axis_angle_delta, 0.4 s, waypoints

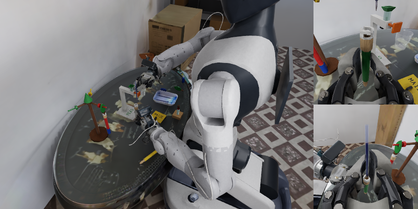R 393 71 338, 7 100 -5, 100 -6 5, 3. L 391 94 197, 91 -42 7, -42 -91 0, 15. Camera -47 700 958, 34 -64 -69, -89 -47 0

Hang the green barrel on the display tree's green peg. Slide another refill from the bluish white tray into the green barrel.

right position: 0.1 1.0 -0.5; rotation: 0.71 0.62 -0.32 3.8; gripper: 0.0
left position: 0.1 0.0 0.1; rotation: 0.25 -0.92 -0.30 0.1; gripper: 0.0
